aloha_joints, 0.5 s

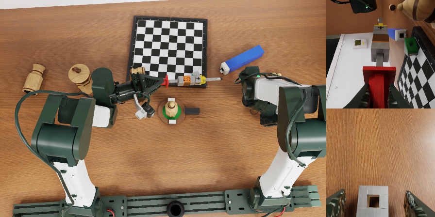R joints 0 113 53 -41 49 102, 265 -376 23, -12 -75 -65, -99 15 0, 56. L joints -11 116 40 61 62 106, 367 30 114, 29 -95 -12, 2 13 -99, 20. Camera 8 26 895, 33 0 -94, -5 -100 -1
[-0.188, 2.026, 0.697, 1.059, 1.088, 1.858, 0.21, -0.008, 1.968, 0.927, -0.710, 0.849, 1.788, 0.60]

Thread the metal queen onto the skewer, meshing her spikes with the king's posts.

[-0.188, 2.026, 0.697, 1.059, 1.088, 1.858, 0.00, -0.008, 1.969, 0.926, -0.709, 0.852, 1.785, 0.15]
